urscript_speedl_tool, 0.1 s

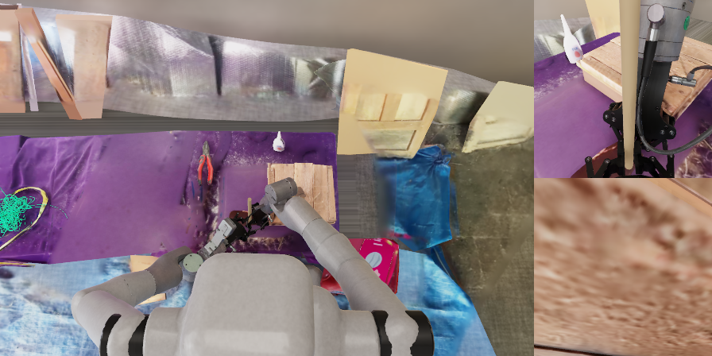R -53 1326 287, -33 93 -16, 46 1 -89, 0. L -73 1289 278, 65 39 65, 72 -2 -70, 10. Camera 1337, -1 95 32, 100 1 0

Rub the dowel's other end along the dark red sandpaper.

speedl(in_tool([-0.002, 0.000, -0.006, 0.00, 0.00, 0.00]), a=5) # right
rq_move(255) # right
speedl(in_tool([0.013, -0.014, -0.015, 0.00, 0.00, 0.00]), a=5) # left
rq_move(255) # left
